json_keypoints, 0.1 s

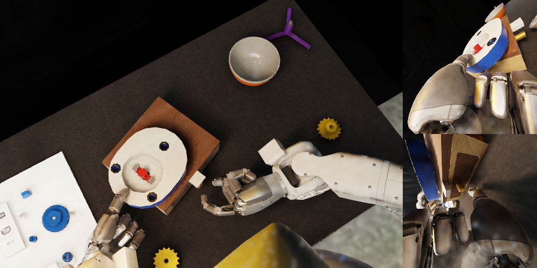R 345 -66 46, 71 55 -43, 32 -80 -50, 39, tips -46 -70 196, -43 -120 200, -22 -78 99, -2 -81 93, 16 -87 81. L 413 98 108, 53 -85 -1, -1 0 -100, 30, tips -44 77 190, -43 120 197, -20 79 100, 0 81 94, 18 85 83. Camera 222 31 955, 26 -15 -95, -50 -86 0
{"right": {"points": [259.2, -132.8, 97.6, 335.0, -42.4, 60.6, 354.3, -90.2, 31.1], "thumb": [-45.7, -69.6, 196.5], "index": [-43.3, -120.2, 200.1], "middle": [-21.8, -77.8, 99.3], "ring": [-1.6, -80.8, 93.0], "little": [16.3, -87.2, 81.1]}, "left": {"points": [349.4, 199.2, 108.9, 413.2, 97.8, 83.2, 413.7, 97.7, 132.9], "thumb": [-43.7, 76.6, 190.5], "index": [-42.9, 120.2, 196.8], "middle": [-19.6, 78.6, 100.1], "ring": [-0.1, 80.8, 93.8], "little": [18.2, 85.1, 82.8]}}

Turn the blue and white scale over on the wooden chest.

{"right": {"points": [259.2, -132.8, 97.6, 334.9, -42.1, 60.8, 354.5, -90.6, 30.9]}, "left": {"points": [350.6, 197.4, 102.2, 414.4, 96.0, 90.7, 414.7, 95.9, 110.7], "index": [-42.8, 120.1, 196.8]}}
